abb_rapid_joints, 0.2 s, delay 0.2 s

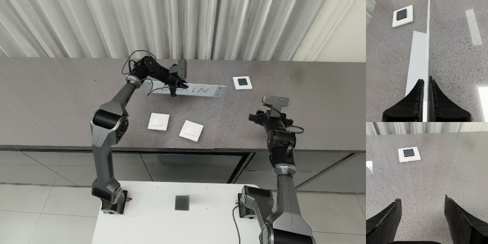R joints -7 48 -41 -1 29 1, 275 -318 164, 83 -15 -53, -16 -99 4, 50. L joints -17 115 -111 -39 64 88, 439 -2 131, 22 -67 -71, -95 2 -32, 5. Camera -176 -23 785, 54 3 -84, 3 -100 -1
T_ROB_R: MoveAbsJ [-7.3,48.4,-41.0,-1.0,28.6,1.1], vmax, fine, tool0;
T_ROB_R: g_MoveTo 49.7;
T_ROB_L: MoveAbsJ [-17.0,115.1,-110.8,-39.2,64.2,87.8], vmax, fine, tool0;
T_ROB_L: g_MoveTo 4.9;

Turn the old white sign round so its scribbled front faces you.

T_ROB_R: g_MoveTo 50.1;
T_ROB_L: MoveAbsJ [-17.0,116.1,-111.8,-45.4,66.3,88.8], vmax, fine, tool0;
T_ROB_L: g_MoveTo 0.0;
